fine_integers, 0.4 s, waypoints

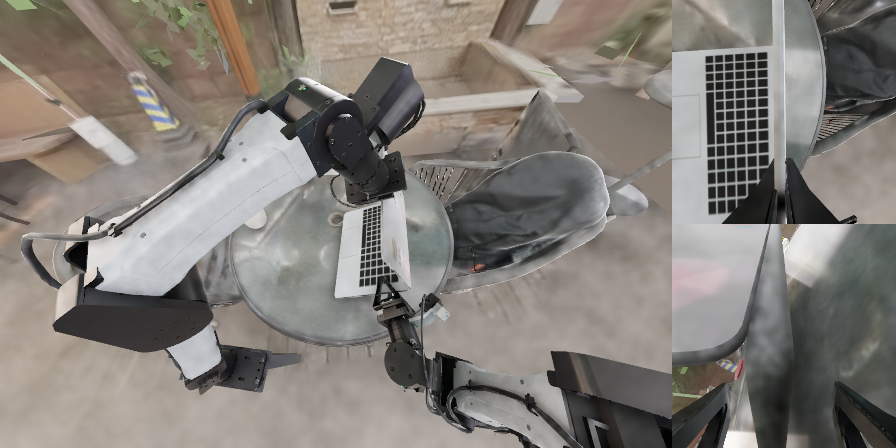R 205 -80 83, 96 21 -20, -7 -48 -87, 66. L 341 -51 279, 41 -39 -83, -1 -91 42, 4. Camera 59 3 575, 55 12 -82, 10 -99 -7
20500,-8019,8292,-17776,8395,-12741,6576,34146,-5088,27949,26509,1080,5721,429

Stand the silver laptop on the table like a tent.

22059,-7075,8054,-17604,8034,-12229,6704,34165,-5112,27952,26497,1109,5719,0
